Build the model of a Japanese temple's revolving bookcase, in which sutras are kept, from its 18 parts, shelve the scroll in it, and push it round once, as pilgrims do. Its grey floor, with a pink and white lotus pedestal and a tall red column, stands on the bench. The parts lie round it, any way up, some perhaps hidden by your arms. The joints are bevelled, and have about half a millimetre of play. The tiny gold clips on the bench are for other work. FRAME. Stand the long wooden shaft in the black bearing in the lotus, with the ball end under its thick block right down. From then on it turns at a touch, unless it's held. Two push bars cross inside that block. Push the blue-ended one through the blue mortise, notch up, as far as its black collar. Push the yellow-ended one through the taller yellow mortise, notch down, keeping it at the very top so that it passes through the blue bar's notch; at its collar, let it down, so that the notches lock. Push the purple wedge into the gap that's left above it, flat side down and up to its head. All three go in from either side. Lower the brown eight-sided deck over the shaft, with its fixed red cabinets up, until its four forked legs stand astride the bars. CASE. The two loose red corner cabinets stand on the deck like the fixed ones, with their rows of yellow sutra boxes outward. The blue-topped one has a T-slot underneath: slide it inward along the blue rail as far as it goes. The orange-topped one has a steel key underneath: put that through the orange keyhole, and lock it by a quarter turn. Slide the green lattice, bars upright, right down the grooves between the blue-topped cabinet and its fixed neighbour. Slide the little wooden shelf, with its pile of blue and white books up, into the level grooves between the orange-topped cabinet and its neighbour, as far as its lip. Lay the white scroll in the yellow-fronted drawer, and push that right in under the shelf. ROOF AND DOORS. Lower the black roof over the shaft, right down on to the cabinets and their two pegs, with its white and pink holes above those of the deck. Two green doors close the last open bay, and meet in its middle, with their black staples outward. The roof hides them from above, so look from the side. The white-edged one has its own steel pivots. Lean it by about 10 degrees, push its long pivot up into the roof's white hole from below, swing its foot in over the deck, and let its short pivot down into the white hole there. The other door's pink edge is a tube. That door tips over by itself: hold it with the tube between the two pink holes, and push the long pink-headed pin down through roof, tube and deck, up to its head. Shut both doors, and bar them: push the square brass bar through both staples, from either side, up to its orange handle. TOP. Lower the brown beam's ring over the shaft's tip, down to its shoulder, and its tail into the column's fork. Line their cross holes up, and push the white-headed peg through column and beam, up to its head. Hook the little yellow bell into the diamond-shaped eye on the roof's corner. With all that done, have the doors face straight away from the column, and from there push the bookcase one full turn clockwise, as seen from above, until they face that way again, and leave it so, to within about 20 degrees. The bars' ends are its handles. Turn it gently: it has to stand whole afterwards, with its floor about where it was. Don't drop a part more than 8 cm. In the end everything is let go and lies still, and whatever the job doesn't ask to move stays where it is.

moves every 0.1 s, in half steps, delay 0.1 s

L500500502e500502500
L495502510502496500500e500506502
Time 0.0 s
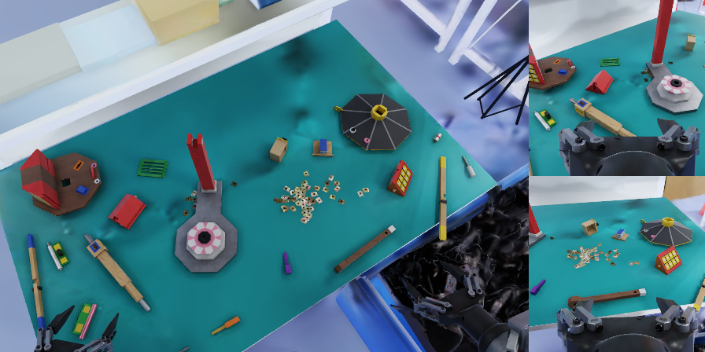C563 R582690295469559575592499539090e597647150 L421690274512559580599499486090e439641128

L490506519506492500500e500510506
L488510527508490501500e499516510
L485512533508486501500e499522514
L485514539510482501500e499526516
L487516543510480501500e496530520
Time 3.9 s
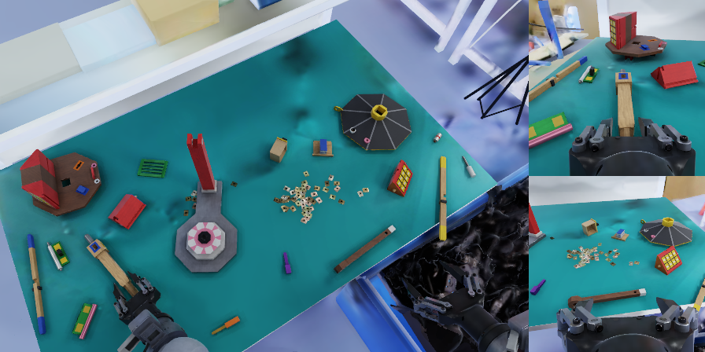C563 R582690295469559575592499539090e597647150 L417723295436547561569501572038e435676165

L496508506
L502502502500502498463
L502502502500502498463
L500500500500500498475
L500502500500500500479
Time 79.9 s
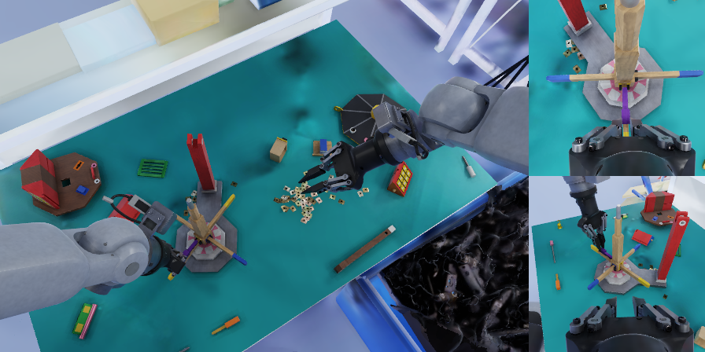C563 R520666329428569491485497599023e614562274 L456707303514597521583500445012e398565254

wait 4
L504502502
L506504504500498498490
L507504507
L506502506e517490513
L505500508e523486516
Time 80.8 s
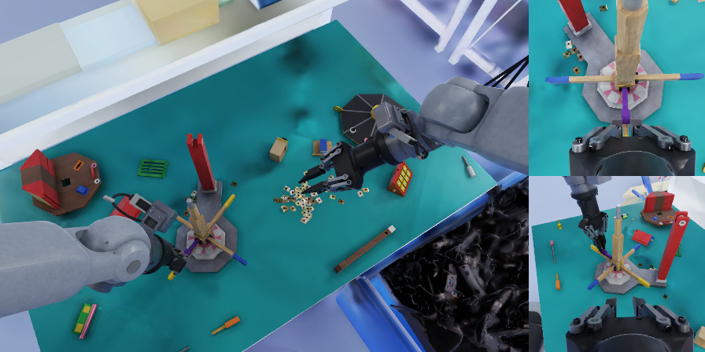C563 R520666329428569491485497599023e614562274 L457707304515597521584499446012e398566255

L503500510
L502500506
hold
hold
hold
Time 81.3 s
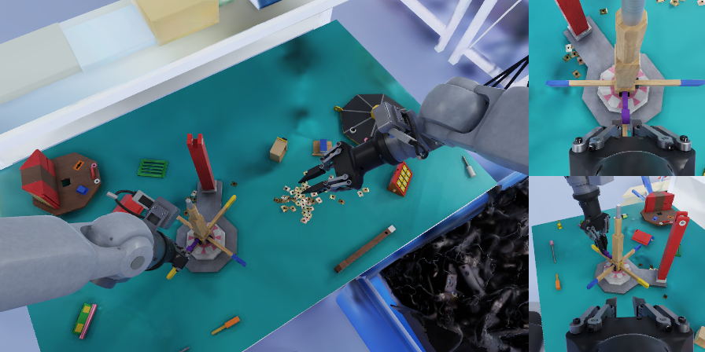C563 R520666329428569491485497599023e614562274 L458707305514597521584499445012e401564257

hold
hold
L502500504498502500490
L501500508498506500490
L503500512
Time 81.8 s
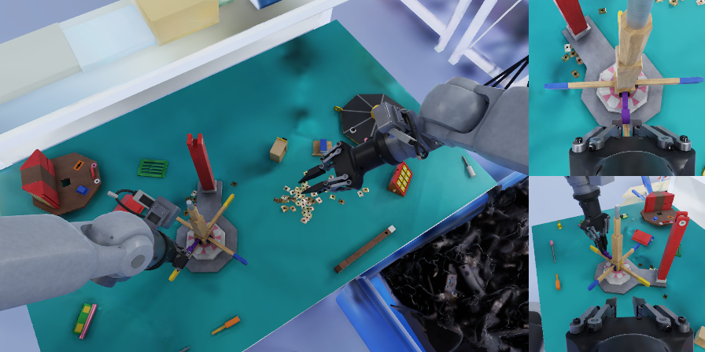C563 R520666329428569491485497599023e614562274 L458707305515597520583499445012e401564257

L503500512
L505500508e521490514
L504500504e517488509
hold
hold
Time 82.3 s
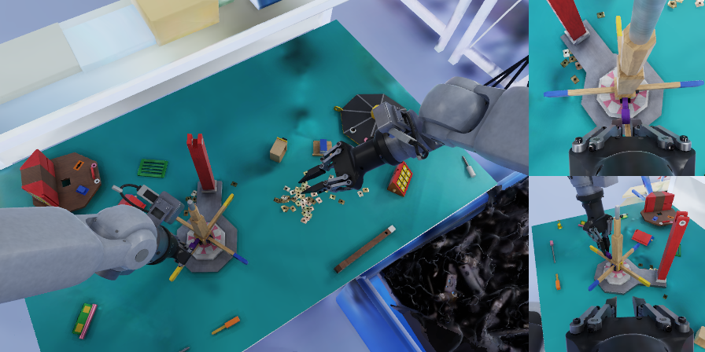C563 R520666329428569491485497599023e614562274 L459708307515597520582499443012e404563259

hold
L502500500498494500490
L506500498498490502490
L507500507500492502490
L507500509
L505500508
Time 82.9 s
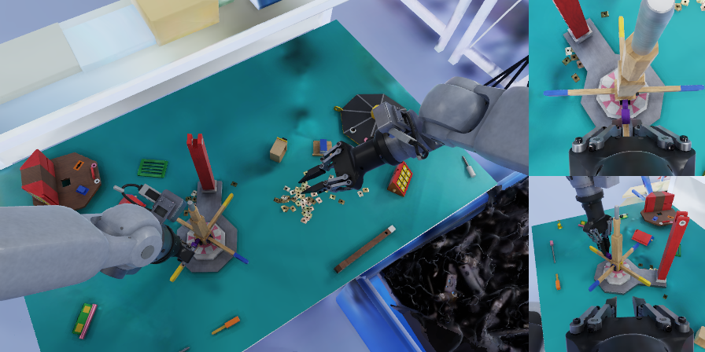C563 R520666329428569491485497599023e614562274 L460707308514597520585499448012e406562261

L505500508e517494511
L507502511e519492512
L503500508
L504500506
L505500508
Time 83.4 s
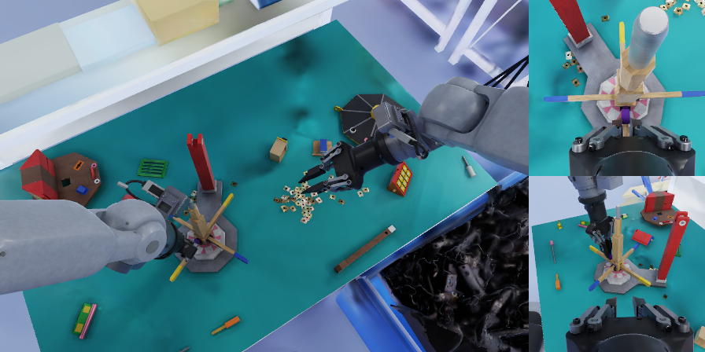C563 R520666329428569491485497599023e614562274 L461708310513597520585499448012e408562262

L506500506
L504500504
hold
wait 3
L502500500500500500514
L500500500500500500507
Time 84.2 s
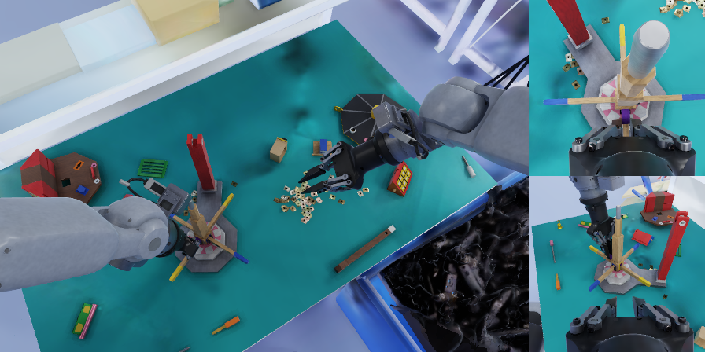C563 R520666329428569491485497599023e614562274 L462708311513597520585499448012e409562263

L500500500500500500505
hold
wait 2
L496490496
L494478494
L495454492
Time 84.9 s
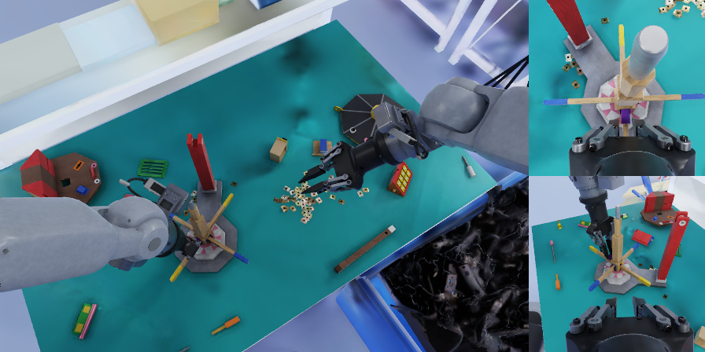C563 R520666329428569491485497599023e614562274 L462707310513597520585499448019e409561262

L493440489
L497452492500500500540
L498472494500500500540e511468485
L500490496500500500533e514480495
L498496500500500500514
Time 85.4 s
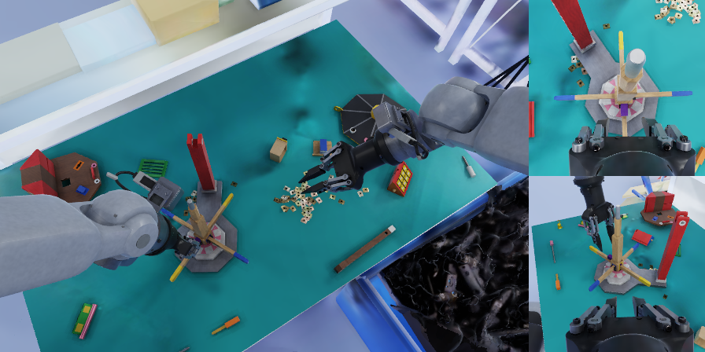C563 R520666329428569491485497599023e614562274 L461697309513597520585499448052e408554256

L498498498500500500505
L500498500
hold
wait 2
L460494519506490502500e485498485
L359482559521468512500e454498448
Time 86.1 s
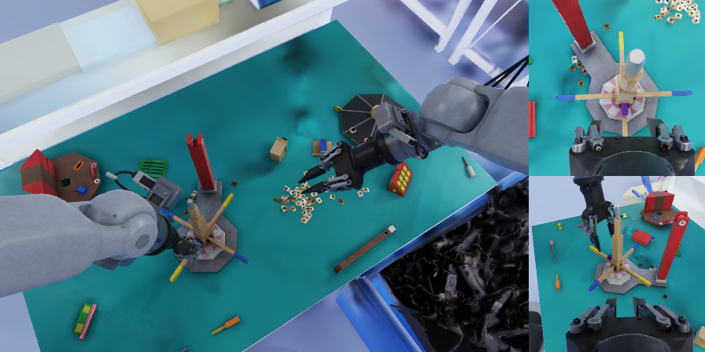C563 R520666329428569491485497599023e614562274 L460697309513597520586499449061e407553254

L243470578534442523500e421504409
L181466553536428529500e409514386
L209474505528434524500e420522391
L307488481517454515500e450520426
L419498484506480506500e478510468
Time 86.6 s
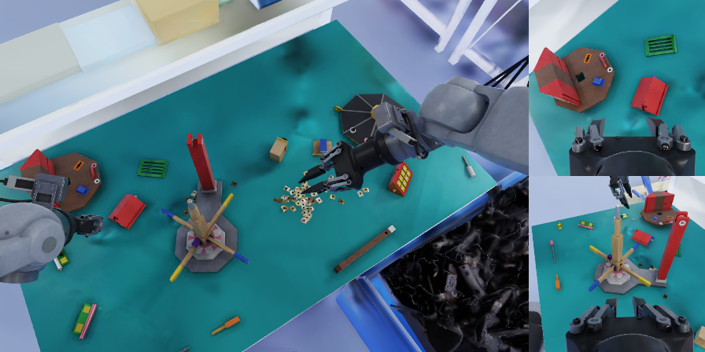C563 R520666329428569491485497599023e614562274 L399690319479588542597525497061e391555235

L482498497
hold
hold
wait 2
L491506517506494494500e494510500
L461516557522482482500e480534502
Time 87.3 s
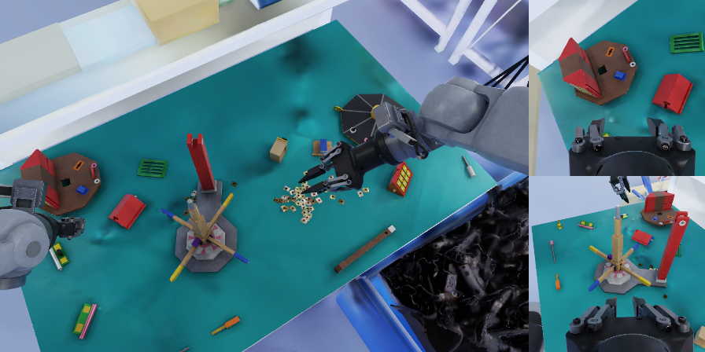C563 R520666329428569491485497599023e614562274 L393690319476587543597526503061e388558231

L414526592538466473500e468560503
L364524600546458476500e462574501
L345516578543462483500e466572495
L378508544531474492500e478548494
L441504513512488499500e490522497
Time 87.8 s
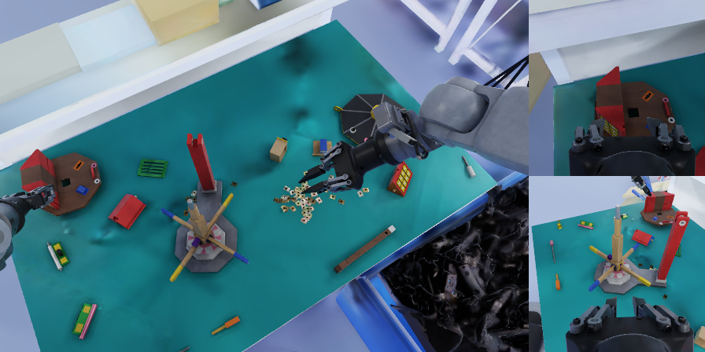C563 R520666329428569491485497599023e614562274 L369694339476573564594501533061e382570231

L488502503
hold
hold
hold
L495520512
L490538523
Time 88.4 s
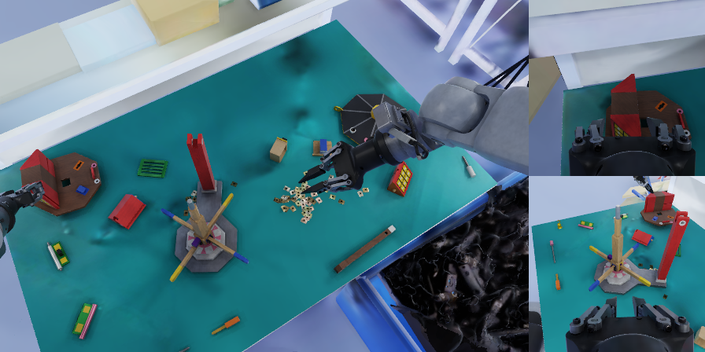C563 R520666329428569491485497599023e614562274 L364695340474571565593500536061e381573231

L490544527
L490540527
L492530521
L495522516
L497512510
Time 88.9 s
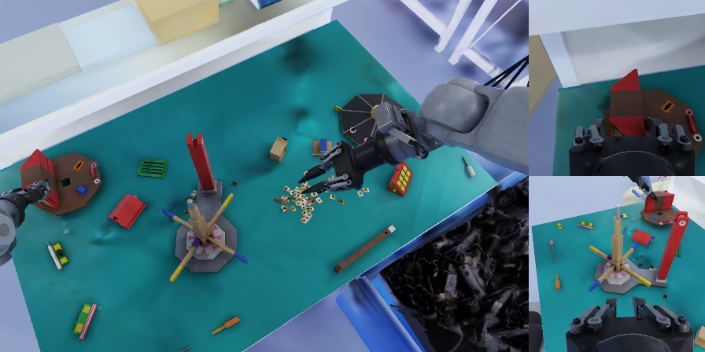C563 R520666329428569491485497599023e614562274 L362703346474571565593500537061e383579240

L500506506
L502500504502500500460
L504500502502500500460
L504500500500500500460
L504502500500500500460
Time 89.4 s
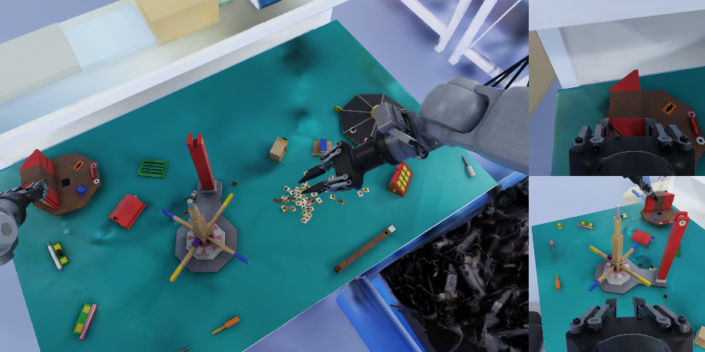C563 R520666329428569491485497599023e614562274 L361704347474571566593500537047e383580241

L504502500500500500460
L502502500500500498460
L502486498
L502470496
L510442479
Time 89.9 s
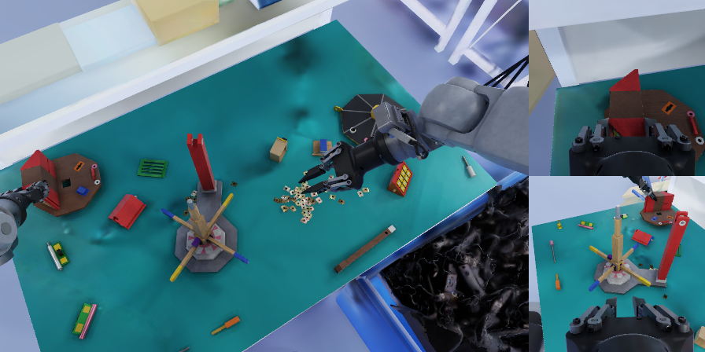C563 R520666329428569491485497599023e614562274 L362704346475572565593500537047e383579240

L519424465
L518448475
L508478495
L498494502
L496494504
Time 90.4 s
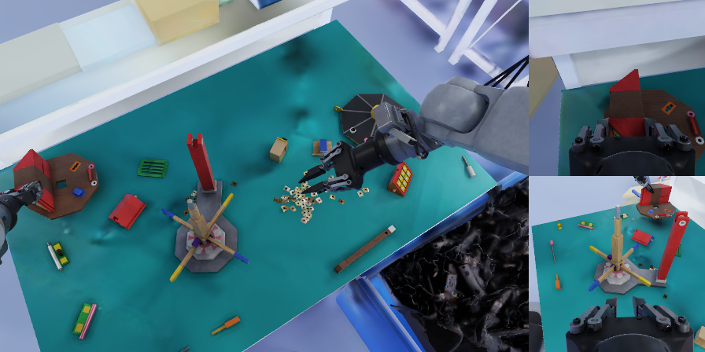C563 R520666329428569491485497599023e614562274 L365694341475571565593499537047e381573231

L496494504
L496494504
L496494504
L498496504
L498496502
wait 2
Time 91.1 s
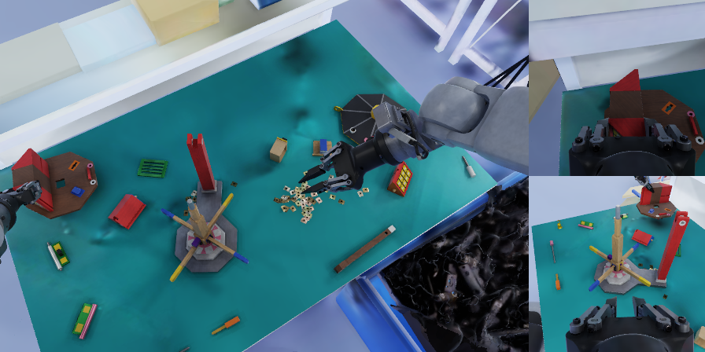C563 R520666329428569491485497599023e614562274 L365693341474571566593500537047e381573230

hold
hold
L526502496501508486490
L555504492502514472490
L567496491505516466490
L573490494505516466490
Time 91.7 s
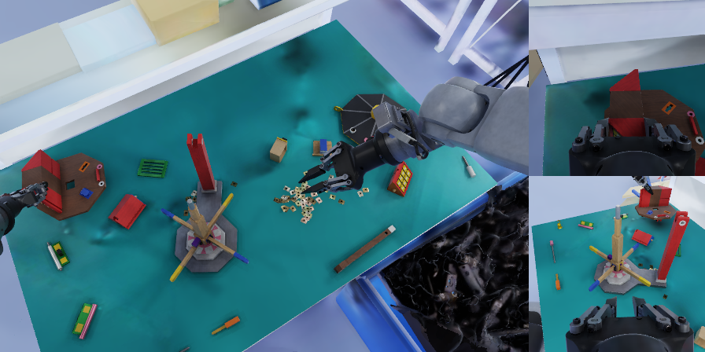C563 R520666329428569491485497599023e614562274 L372694340488573568594487530047e379574226

L544490498504510480490
L544484498503510482490
L563478495506514476490
L555480494506512478490
L553478494504512480490
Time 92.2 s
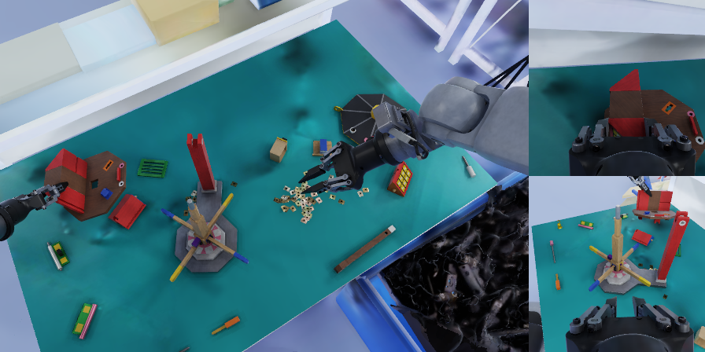C563 R520666329428569491485497599023e614562274 L386690339511570570592467519047e376577218

L563470495506514478490
L560466497506512478490
L573458492506516476490
L589442491508520473490
L595430490510522471490e491522463
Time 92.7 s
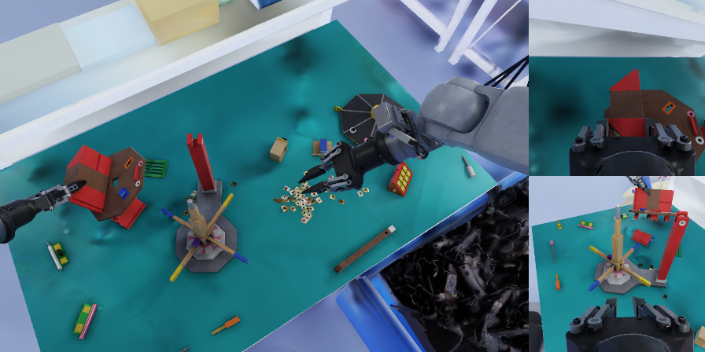C563 R520666329428569491485497599023e614562274 L402682337533563571586449506047e375579212

L593426489510522473490e493522465
L591420489510522479490
L591414489509524483490
L589414485509524485490
L588418483509522489490
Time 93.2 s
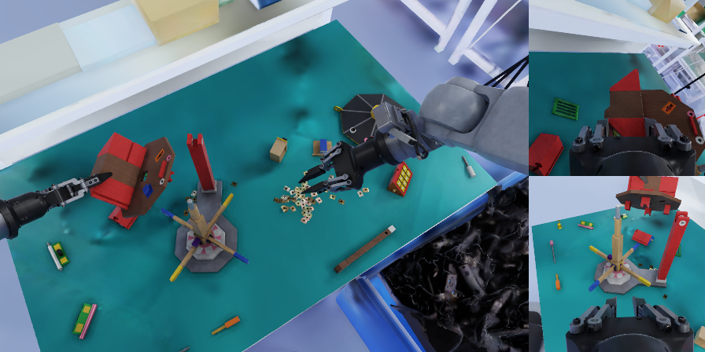C563 R520666329428569491485497599023e614562274 L424664333557550566574434486047e374581206

L588416479508524495490
L590418475508526499490
L588418473509526507490
L589422469511526515490
L578434472510522525490e524430502
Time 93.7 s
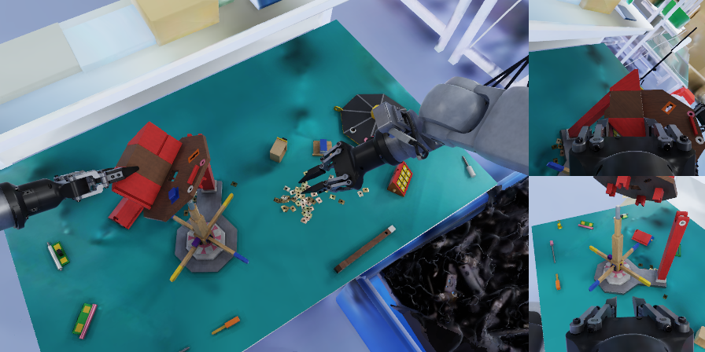C563 R520666329428569491485497599023e614562274 L444645328569546556569436466047e375577203

L568448473510518531490e532414505
L550464476509514535490
L538474477509512535490
L524480482511508535490
L517482485511506535490e545424492
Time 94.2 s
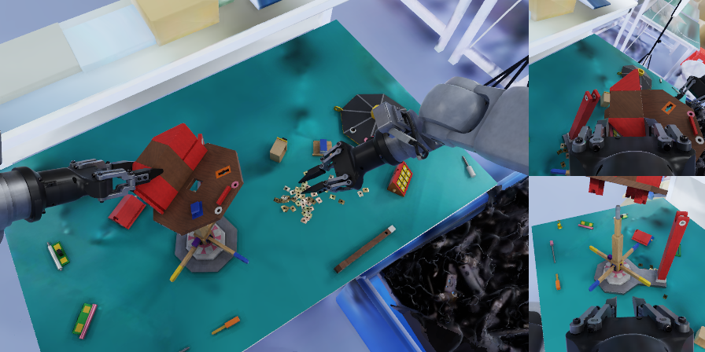C563 R520666329428569491485497599023e614562274 L456636323560561552580462453047e382560203

L509486489511504535490e551420492
L501488492511502537490
L493490493511500537490
L492486495513498535490
L496506494508500521490
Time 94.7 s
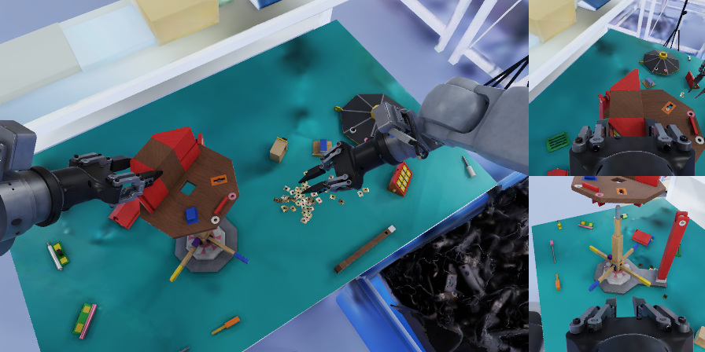C563 R520666329428569491485497599023e614562274 L455632322539571559586495450047e392545201

L504524494502502506490e513484509
L502534496e507492517
L500522496
L500518496
L500516498
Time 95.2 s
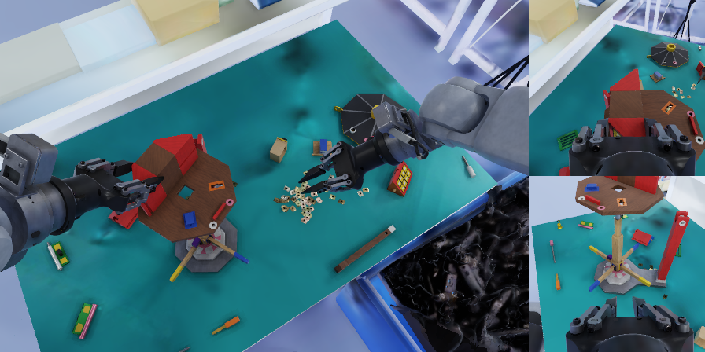C563 R520666329428569491485497599023e614562274 L455636321534572560586501450047e394542202

L500520496
L502516498
L502516498
L502514498
L502514498e488514505
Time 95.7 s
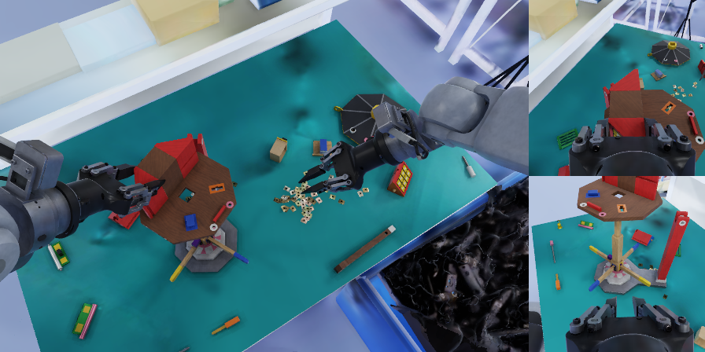C563 R520666329428569491485497599023e614562274 L455639321534572560586501450047e394543204

L500512498e486516503
L502506498
hold
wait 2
L502504498
L504506498
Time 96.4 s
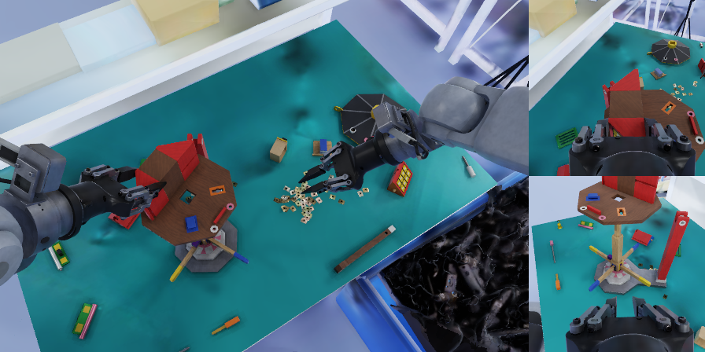C563 R520666329428569491485497599023e614562274 L455641321534572560586501450047e392545204

L502518498
L502530498
L500538498
L500540496
L498540496
